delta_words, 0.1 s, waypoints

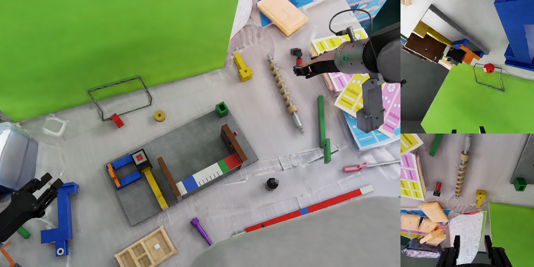R 230 683 401, -24 86 45, -88 0 -47, 38. L -311 744 156, 56 26 78, -79 45 42, 37. Camera 928, 0 94 34, 100 0 0

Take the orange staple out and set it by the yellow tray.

R right 0 cw 1 open 1 L right 5 up 6 away 13 tipaway 1 cw 7 tipleft 7 open 1
